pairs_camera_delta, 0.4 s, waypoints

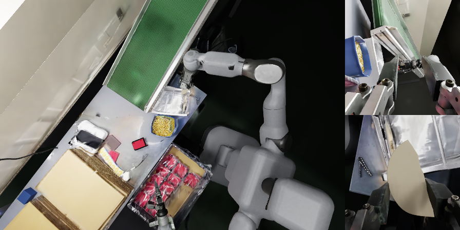R 86 -188 1148, -5 30 95, -95 -30 4, 47. L -102 414 1038, -21 -98 -1, 17 -3 -98, 30. Camera 1322, 0 -6 -100

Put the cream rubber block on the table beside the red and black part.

R: position x=-68 y=+144 z=-16 rotation rx=-1.7 ry=-1.1 rz=+10.1 grip=-44 | L: position x=+0 y=+0 z=+0 rotation rx=+0.0 ry=+0.0 rz=+0.0 grip=+1
